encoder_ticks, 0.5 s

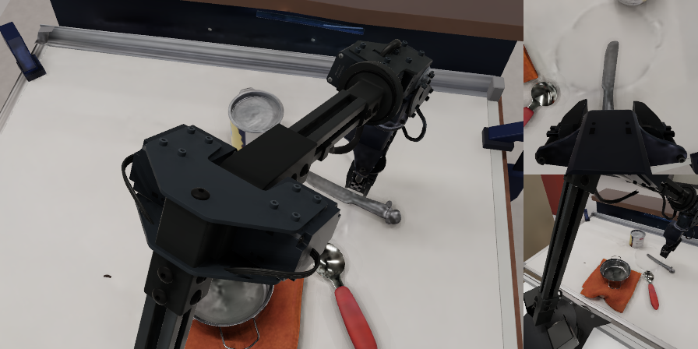R joints -25 30 -7 7 68 -103, 364 -161 68, 4 6 -100, 96 -29 2, 48. Camera -21 -105 596, 56 9 -83, 15 -99 0
1759,2387,1966,2128,2825,875,48

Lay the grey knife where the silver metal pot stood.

1759,2364,1926,2118,2901,891,56
